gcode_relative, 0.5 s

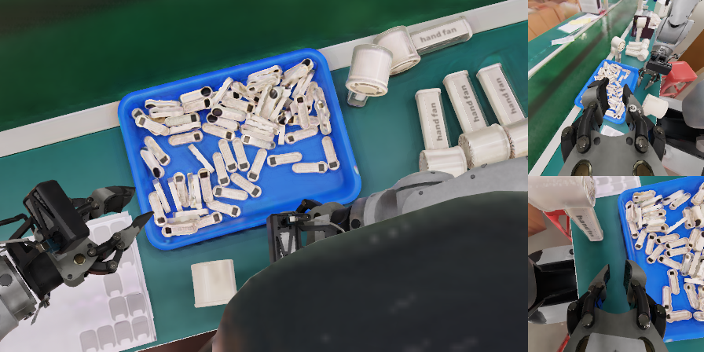R 244 4 59, 13 75 -65, 98 -18 -1, 25. L 310 162 255, 35 -89 -29, -93 -37 0, 21. Camera 183 42 1022, 16 -4 -99, -26 -96 0

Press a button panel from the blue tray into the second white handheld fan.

T1 G91 G1 X37.7 Y-39.8 Z13.3 A-20.9 B3.2 C-2.2 S23.6
T2 G91 G1 X0.0 Y0.0 Z0.0 A0.0 B0.0 C0.0 S21.9
